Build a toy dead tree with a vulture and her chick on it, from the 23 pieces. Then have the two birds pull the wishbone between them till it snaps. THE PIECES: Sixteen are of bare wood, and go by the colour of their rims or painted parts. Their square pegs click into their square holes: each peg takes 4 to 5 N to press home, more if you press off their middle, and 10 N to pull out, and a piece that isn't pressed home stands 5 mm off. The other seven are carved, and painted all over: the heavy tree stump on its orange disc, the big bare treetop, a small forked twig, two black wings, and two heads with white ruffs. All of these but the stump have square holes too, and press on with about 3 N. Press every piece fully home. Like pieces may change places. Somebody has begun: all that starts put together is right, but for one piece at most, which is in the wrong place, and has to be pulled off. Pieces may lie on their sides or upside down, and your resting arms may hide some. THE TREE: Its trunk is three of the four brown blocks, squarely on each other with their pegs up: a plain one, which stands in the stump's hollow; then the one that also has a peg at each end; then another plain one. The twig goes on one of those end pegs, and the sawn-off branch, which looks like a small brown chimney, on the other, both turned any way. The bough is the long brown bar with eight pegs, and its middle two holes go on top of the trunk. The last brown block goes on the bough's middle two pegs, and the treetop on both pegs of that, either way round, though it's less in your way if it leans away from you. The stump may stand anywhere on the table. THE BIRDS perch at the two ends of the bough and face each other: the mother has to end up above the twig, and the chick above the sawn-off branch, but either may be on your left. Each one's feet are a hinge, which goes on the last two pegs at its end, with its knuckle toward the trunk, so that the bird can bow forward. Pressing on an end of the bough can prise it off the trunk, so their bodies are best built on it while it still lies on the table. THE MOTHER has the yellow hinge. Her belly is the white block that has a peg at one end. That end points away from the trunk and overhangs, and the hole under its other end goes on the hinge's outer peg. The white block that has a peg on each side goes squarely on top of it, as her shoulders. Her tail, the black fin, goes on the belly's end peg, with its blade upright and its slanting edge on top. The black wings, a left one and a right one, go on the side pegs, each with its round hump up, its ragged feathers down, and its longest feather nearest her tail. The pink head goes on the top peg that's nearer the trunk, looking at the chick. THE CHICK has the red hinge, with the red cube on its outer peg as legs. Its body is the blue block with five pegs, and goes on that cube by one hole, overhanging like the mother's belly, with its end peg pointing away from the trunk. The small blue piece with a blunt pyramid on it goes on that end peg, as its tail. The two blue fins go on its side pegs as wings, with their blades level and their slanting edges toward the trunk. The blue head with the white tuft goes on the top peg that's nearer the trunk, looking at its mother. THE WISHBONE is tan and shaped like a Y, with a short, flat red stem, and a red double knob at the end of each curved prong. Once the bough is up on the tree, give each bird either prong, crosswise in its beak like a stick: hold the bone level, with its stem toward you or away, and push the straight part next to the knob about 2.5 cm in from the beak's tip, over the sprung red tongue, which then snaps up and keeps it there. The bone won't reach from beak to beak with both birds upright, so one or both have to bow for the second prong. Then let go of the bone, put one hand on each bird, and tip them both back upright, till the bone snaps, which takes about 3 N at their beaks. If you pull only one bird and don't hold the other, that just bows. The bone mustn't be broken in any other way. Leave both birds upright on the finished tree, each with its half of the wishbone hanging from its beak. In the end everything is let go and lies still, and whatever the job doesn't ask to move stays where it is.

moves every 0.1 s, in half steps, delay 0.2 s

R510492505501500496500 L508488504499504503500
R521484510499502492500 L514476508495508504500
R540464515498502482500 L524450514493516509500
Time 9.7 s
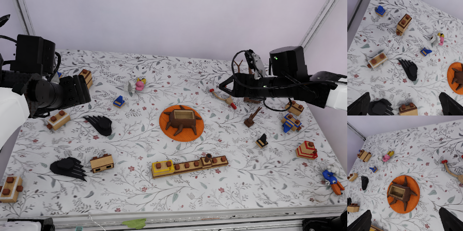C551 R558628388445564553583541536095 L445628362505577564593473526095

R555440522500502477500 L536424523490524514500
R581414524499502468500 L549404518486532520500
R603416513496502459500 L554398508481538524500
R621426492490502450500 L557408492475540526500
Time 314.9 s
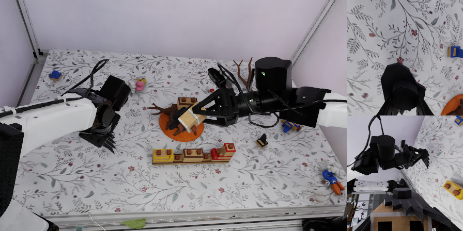C551 R525614346407537496533586538074 L465657359487589544545466583029

R537490555500550511490 L585430556551504494490
R540490556500550513490 L588428553552502492490
R541490555500550513490 L590426548552502490490
R545488554501550515490 L594426540550502486490
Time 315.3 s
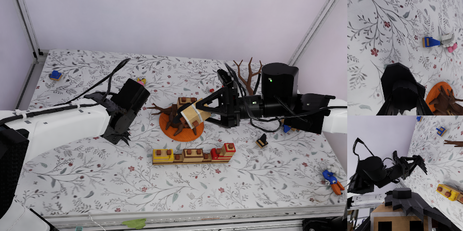C551 R528616351408537511539588528074 L476652363490580559549452573029

R547486553502550516490 L593426534549502482490
R549486552502550516490 L596422529550500480490
R551486552501550519490 L595422521549500478490
R555486550501550521490 L595424510546500475490
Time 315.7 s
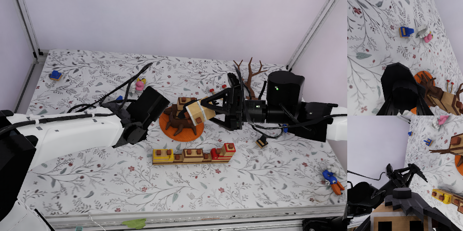C551 R533619355410536526541589518074 L490647365497568573551438560029

R558488549501550521490 L593426504545500473490
R562486548502550523490 L592428494542500470490
R564482547502550523490 L589432487541498468490
R565482544503548525490 L584436480539498467490
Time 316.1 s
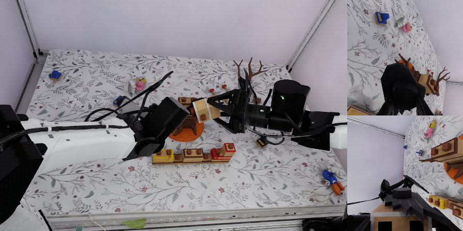C551 R539622360415533540539592507074 L504640364506555583547425546029

R568482541503548525490 L579440471536498465490
R569484537501548527490 L574442464536498464490
R570484534501548527490 L570444459533498462490
R570482530504548528490 L566444453532498459490
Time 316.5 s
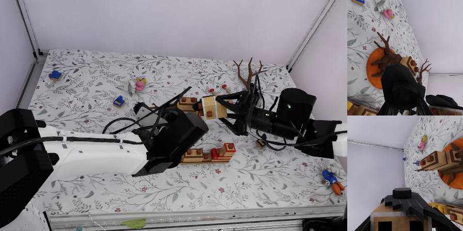C551 R545624363420530553534594498074 L517634359515541590539414533029

R571480525504546528490 L562444448528498456490
R570478521503544526490 L555446446527498456490
R555476510504536524490 L551446441523498453490
R542474499506530521490 L547450436521498452490
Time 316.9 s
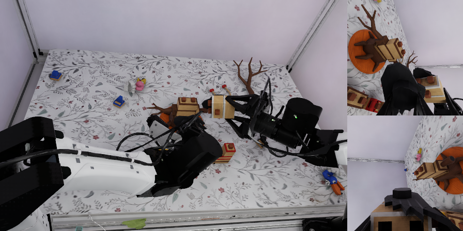C551 R553625366428525565525596491074 L528630350524528593527406521029

R533478490506526517490 L541452436517498453490
R527482492507520512490 L537454431514498450490
R525484499506518511490 L533456428513498448490
R525486506507516508490 L522462443509498456490
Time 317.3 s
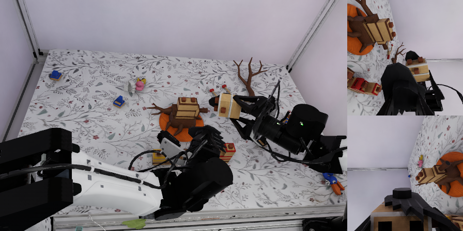C551 R556624365433521571518598488074 L536626339531516594511401513029

R526488507507516506490 L515468471506496464490
R525490506506514504490 L509470497504494469490
R517490489504512505490 L510474522504494475490
R510490475504510505490 L515480535504496482490
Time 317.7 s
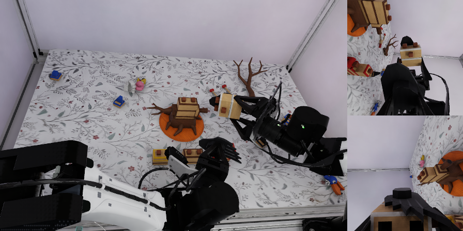C551 R557623365434519573516598489074 L541624330535507593496401509029

R500488464503508503490 L519478546503496484490
R494492460503506503490 L525472546503500486490
R500498477503508501490 L528466530503504486490
R504502482500508500490 L528466524504506488490
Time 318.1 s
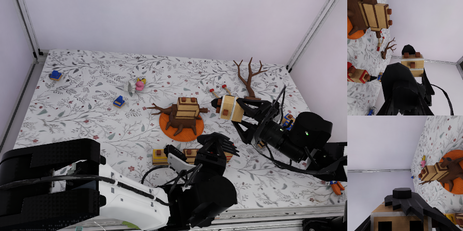C551 R557622361435517574514598490074 L540625336531506595492401509029

R508502486500510500490 L527470520503506490490
R505502483500508500490 L527470522504504492490
R505504483499506498490 L525470521504504492490
R507506491499506498490 L524474519504504494490
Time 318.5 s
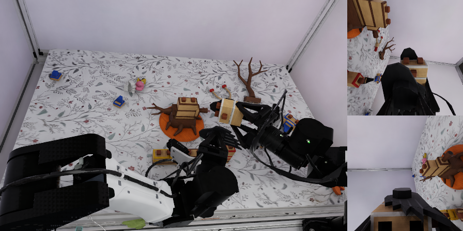C551 R555621357435516575513599490074 L542624340531505595489401509029

R506508493 L521474518504504494490
R504508494 L521474518504504494490
R499506492 L520474518504502494490
R496504489 L517472517504502492490
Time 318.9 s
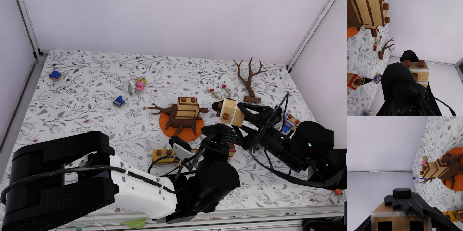C551 R556621357439515578513599491074 L543624342532506595489401509029

R493504488 L517472517504502492490
R493504488497494499490 L515470518504502492490
R491504486498494501490 L515470518505502492490
R491504488498494501490 L514470516505500492490
